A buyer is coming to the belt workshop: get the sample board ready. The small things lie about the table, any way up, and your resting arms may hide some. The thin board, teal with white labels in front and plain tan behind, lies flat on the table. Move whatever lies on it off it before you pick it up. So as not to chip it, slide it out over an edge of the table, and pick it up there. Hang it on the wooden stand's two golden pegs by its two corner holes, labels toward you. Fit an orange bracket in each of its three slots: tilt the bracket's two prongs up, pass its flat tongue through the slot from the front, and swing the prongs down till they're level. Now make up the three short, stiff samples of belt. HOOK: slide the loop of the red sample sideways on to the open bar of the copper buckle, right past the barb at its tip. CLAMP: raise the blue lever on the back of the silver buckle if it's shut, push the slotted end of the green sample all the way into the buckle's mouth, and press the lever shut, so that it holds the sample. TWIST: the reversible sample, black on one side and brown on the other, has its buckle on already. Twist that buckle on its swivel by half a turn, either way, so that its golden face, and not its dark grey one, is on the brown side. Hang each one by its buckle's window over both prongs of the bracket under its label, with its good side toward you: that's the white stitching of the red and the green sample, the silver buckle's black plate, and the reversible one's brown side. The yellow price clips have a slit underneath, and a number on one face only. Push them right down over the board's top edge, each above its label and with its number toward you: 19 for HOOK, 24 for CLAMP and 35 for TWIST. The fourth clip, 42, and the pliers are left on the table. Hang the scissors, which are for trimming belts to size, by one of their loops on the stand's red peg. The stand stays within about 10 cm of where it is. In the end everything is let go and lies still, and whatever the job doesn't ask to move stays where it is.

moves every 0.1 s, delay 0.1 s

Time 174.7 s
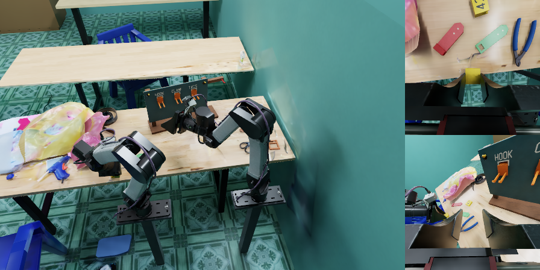C546 R461703462411502545541546579053 L411735421505579561600493501036

R491523459449456499511 L571464506494515463490
R500509463451459499507 L568461511489504457490
R505503472463469499508 L557461516486493456490
R507503480472477498500 L549462518484485457490
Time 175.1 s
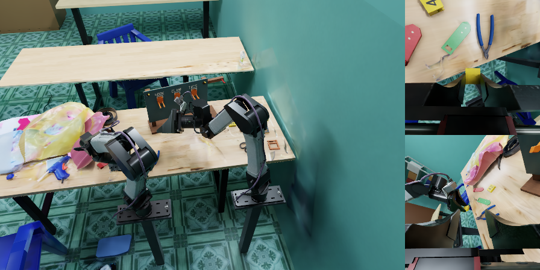C546 R456705453401508505510575565066 L428729422537580548593464489036

R506509486481485496500 L542463520481477457490
R504512494486491496500 L539462523479474456490
R503514499489495495500 L536461528474470455490
R503515502490497495500 L534460532470467454490
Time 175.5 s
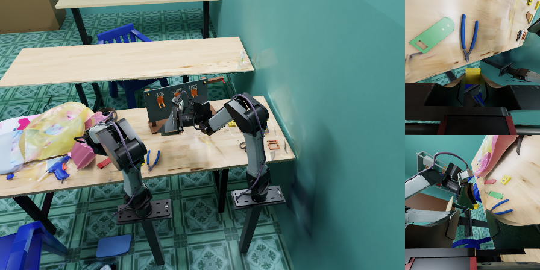C546 R457702448401507490501583556069 L438724426555573540574435517036

R503516504491498495500 L530460538465467455490
R502515505491498496500 L527460543462467456490
R502514505492499496500 L524463546462470459490
R501509502495499497500 L522466546462472461490
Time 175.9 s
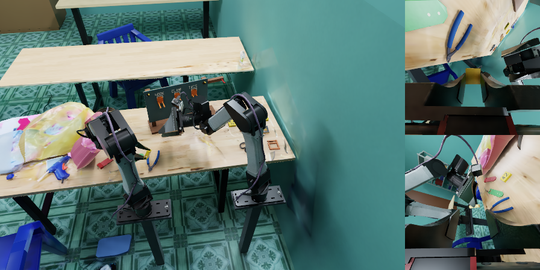C546 R458705449401509488502585552069 L444720435568565535538429559036

R501503500 L519473537469478467490
L515478528476483473490
L511479519486488480490
L508478515494492485490
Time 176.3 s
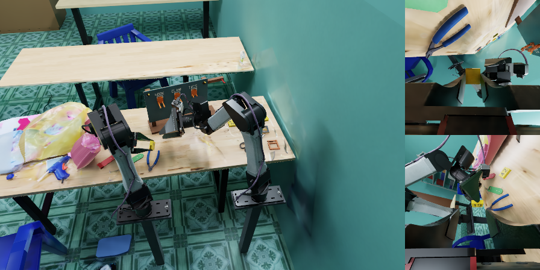C546 R458706449401511487503587549069 L448719443576558530509446584036

L506478513499494488490
L506478512501496489490
L506479511502497490490
L506480510502497490490
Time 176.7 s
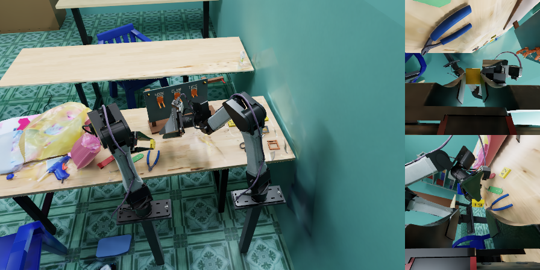C546 R458706449401511487503587549069 L448718444577557530503450587036

L506482509502498491490
L505486505501498492490
L504490503501499494490
L502494502501499496490
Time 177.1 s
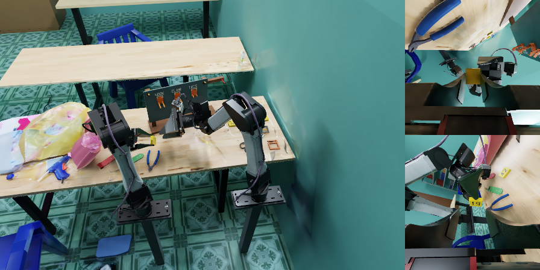C546 R458706449401511487503587549069 L449715446579552532499449586036

L501497501
hold
hold
hold
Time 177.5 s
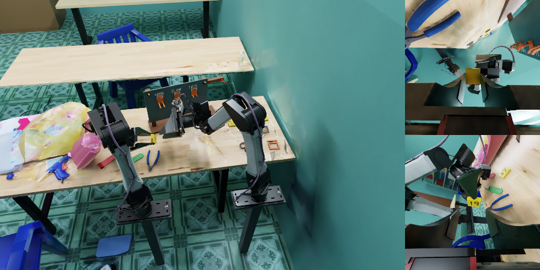C546 R458706449401511487503587549069 L450713446581549533496449586036

hold
R489502506502508499500
R480505511503516497500
R472506507503518496500
R468506499504516496500
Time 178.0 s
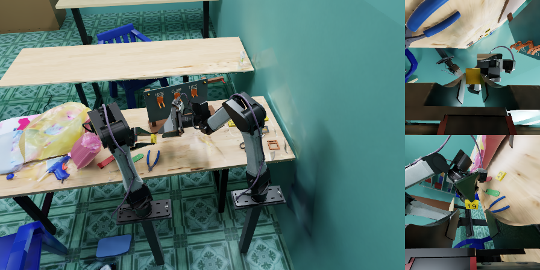C546 R456707451401513495508586550069 L450713446581549533496449586036

R476504495503511498500
R485502496502507499500
R493501500501505499500
R495501500501504500500
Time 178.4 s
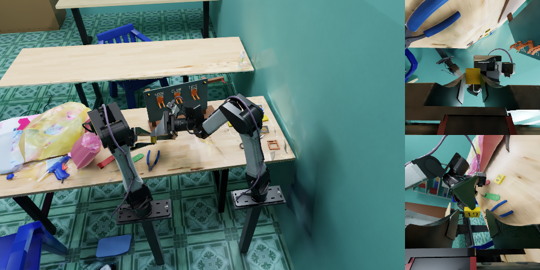C546 R450709449401515502514585551069 L450713446581549533496449586036

R496500498
R496500497
R496500496
R496500495
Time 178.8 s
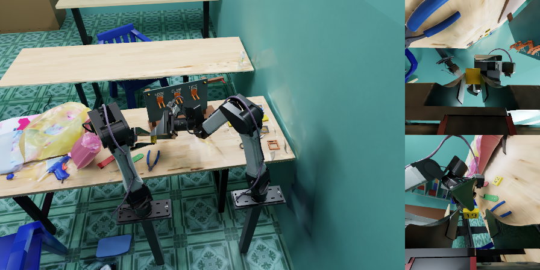C546 R449709450401515505516585551069 L450713446581549533496449586036

R497500496
R499500498
hold
hold
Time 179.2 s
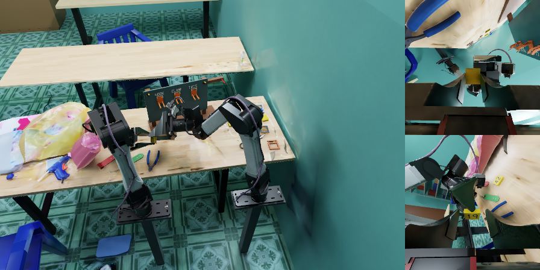C546 R448709449401516505516585551069 L450713446581549533496449586036

hold
R501500498
R501501498500500500460
R500500499500500500460
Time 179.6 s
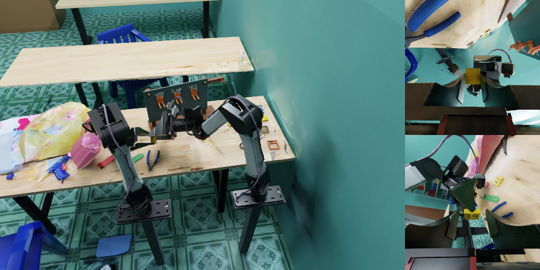C546 R448709449401515506516584551061 L450713446581549533496449586036

R500499499500500500473
R500499499500500500488
R500499499500500500488
R500499499500500500488
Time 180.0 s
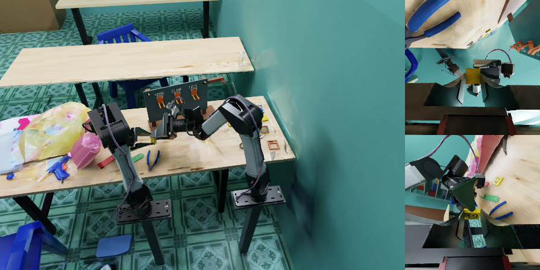C546 R448709449401515506516584551039 L450713446581549533496449586036

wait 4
L501500497500501500514
L503499493499502500514
L493495490500502500511
R500498501 L483491488501501501500
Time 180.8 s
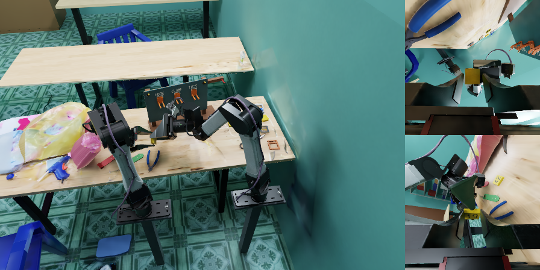C546 R448709448401515506516584551039 L450713446580550532498448586049

R501499504501501499490 L478487491500499500500
R501501506502502499490 L476486494498498499500
R504486511509506499490 L487491494496499497500
R507471515517510500490 L496495493495500496500
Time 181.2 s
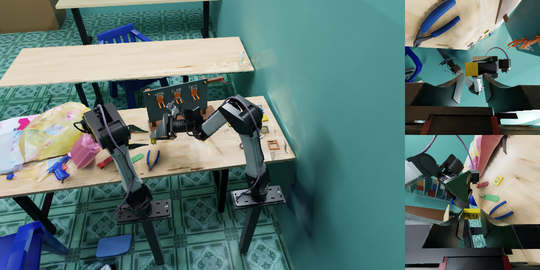C546 R448709449401516507517584551039 L443710445578551535498445584049

R515449519525516500490 L501497493496500496500
R521435522530521500490 L501498494496500497500
R522426532533527499490 L500499495496500497500
R520424541533531497490 L500499496496499497500
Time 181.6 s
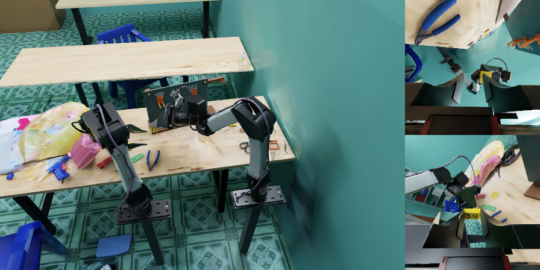C546 R452691453403506524522571567039 L443709444579551534499446584049

R518439552530535492490 L500499497497499497500
R516446560528537489490 L500499498
R519453560525539485490
R522456558522540483490
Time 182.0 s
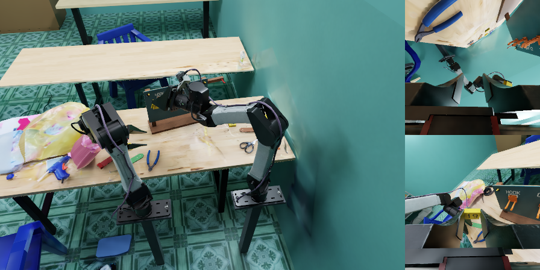C546 R455670466415495553545548575039 L443709443580550533497448585049

R524461554519539481490
R524470552516538479490
R516487553511535478490
R507501554507533476490
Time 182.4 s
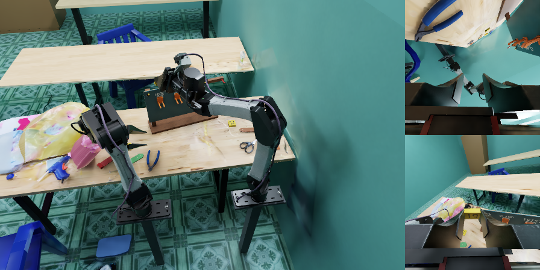C546 R460652480439488578574527562039 L443709443580550533497449586049

R493520553502527477490
R483533551499522478490
R481538541497516482490
R482537531496511486490
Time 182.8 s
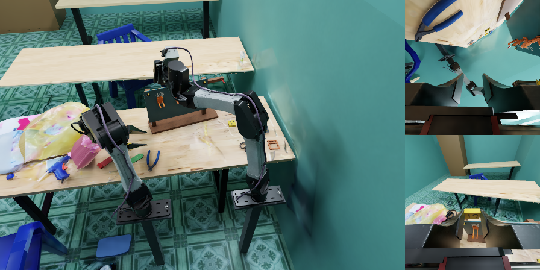C546 R456655496458492590590511542039 L443709443580550533497449586049

R490523518498507491490
R495507510500504495490
R498508506500503497490
R498514505500502497490
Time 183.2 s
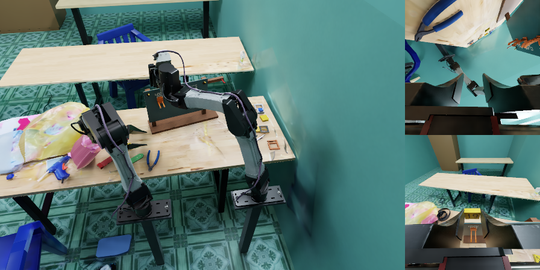C546 R453662500464497593593505536039 L443709443580550533497449586049

R497523505499501496490
R497531504498501494490
R497528504498500494490
R496521504499500495490
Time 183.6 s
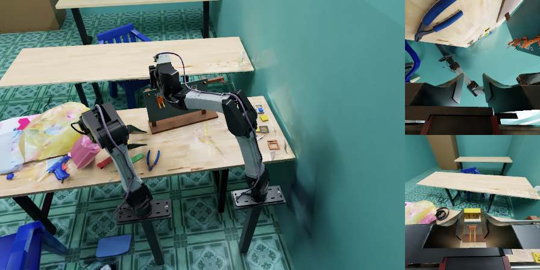C546 R454665500465498594594504535039 L443709443580550533497449586049

R495514505500500497490
R495514505
R495514505
R495514505500500497490
R496513504499500497490
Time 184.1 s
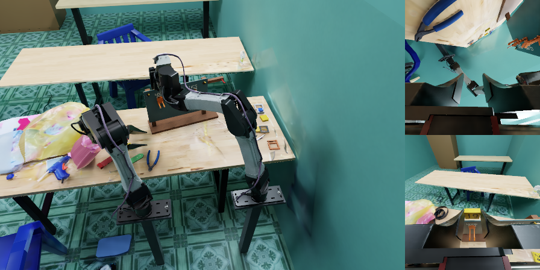C546 R453667501465499594594503535039 L443709443580550533497449586049

R498508503
hold
R500497500
R500497500
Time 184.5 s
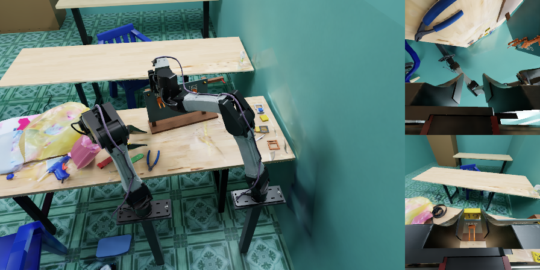C546 R452670501465501594594501535039 L443709443580550533497449586049

R500497500
R500497500
R500497500
R500497500
R500497500
R500497500
R500497500
R500498500
R500499500501501501490
R499504500
R499508500
R499511500
R499516500500501499490
R499518499
R499518499
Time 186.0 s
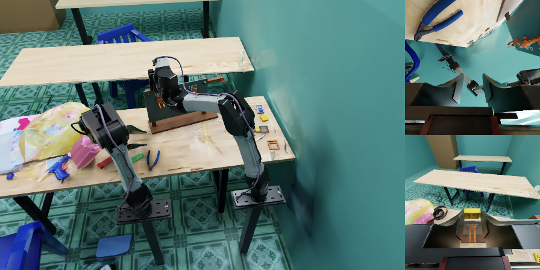C546 R452669502465498594594502535039 L443709443580550533496449586049

R500516499
R500515499
R500515499
R500515499
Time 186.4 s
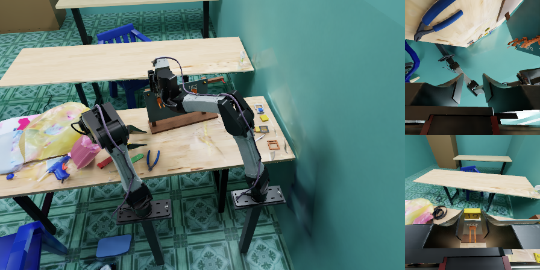C546 R452670502465499594594502535039 L443709443580550533496449586049

R500513499
R500508500
hold
hold
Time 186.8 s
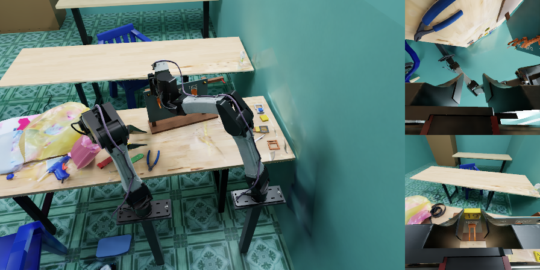C546 R452674501466500594594500534039 L443709443580549533496449586049

hold
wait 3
R500501500
R500502500500500501490
R500505500
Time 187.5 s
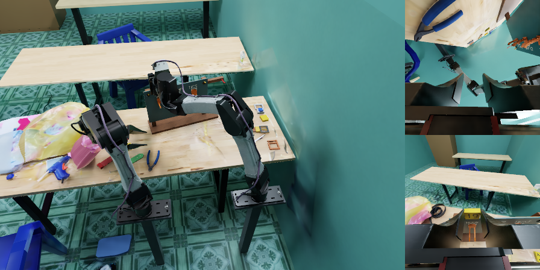C546 R452674501466500594594500534039 L443709443580550533496448586049

R500508500
R500505500
R500503500
hold
